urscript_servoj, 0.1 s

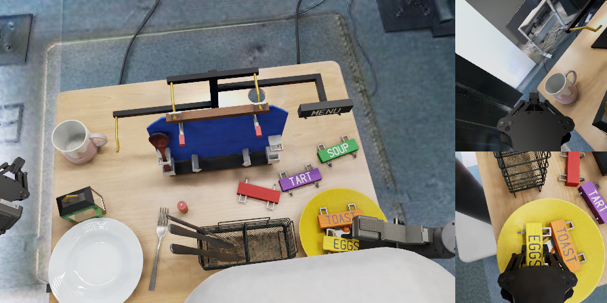R joints -2 93 -60 -120 27 0 15, 166 -237 48, 15 55 -82, 97 -26 1, 30. L joints 14 95 48 -95 -19 -41 37, 402 422 203, 92 -34 -18, -36 -62 -70, 0. Camera 96 43 912, 36 -5 -93, -13 -99 0
servoj([-0.0366, 1.6188, -1.0458, -2.0868, 0.4694, -0.0045, 0.2644]) # right
rq_move(150) # right
servoj([0.2404, 1.6535, 0.8365, -1.6564, -0.3400, -0.7189, 0.6507]) # left
rq_move(255) # left

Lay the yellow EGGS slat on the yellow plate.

servoj([-0.0408, 1.5966, -1.0493, -2.0666, 0.4575, -0.0033, 0.2669]) # right
rq_move(255) # right
